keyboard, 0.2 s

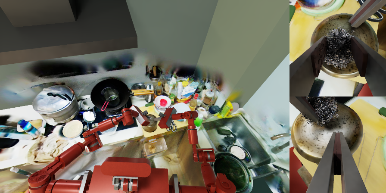R 88 1017 625, -63 70 33, 47 0 88, 0. L 30 1002 625, 48 81 33, 56 0 -83, 31. Camera 1135, 0 76 65, 100 0 0

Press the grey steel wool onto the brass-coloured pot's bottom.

L> d3 e1 x11
